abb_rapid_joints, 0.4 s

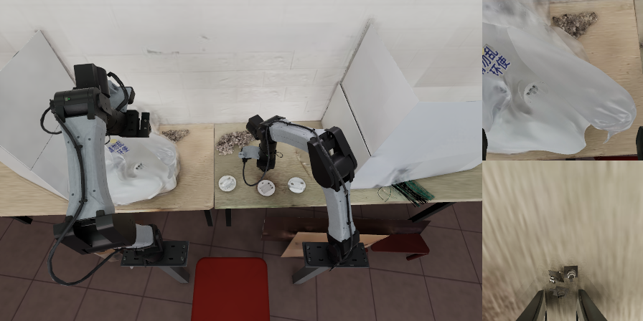R joints 35 123 91 -59 1 -48, 329 -77 13, -1 -2 -100, 99 -13 -1, 22. L joints 12 76 98 -83 6 10, 274 341 306, 49 0 -87, 1 -100 1, 98. Camera -186 41 867, 54 -2 -84, 0 -100 3
T_ROB_R: MoveAbsJ [34.7,122.6,90.5,-58.8,0.7,-48.2], vmax, fine, tool0;
T_ROB_R: g_MoveTo 21.6;
T_ROB_L: MoveAbsJ [12.4,76.3,98.2,-83.3,6.3,10.3], vmax, fine, tool0;
T_ROB_L: g_MoveTo 98.2;

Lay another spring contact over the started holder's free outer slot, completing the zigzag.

T_ROB_R: g_MoveTo 14.1;
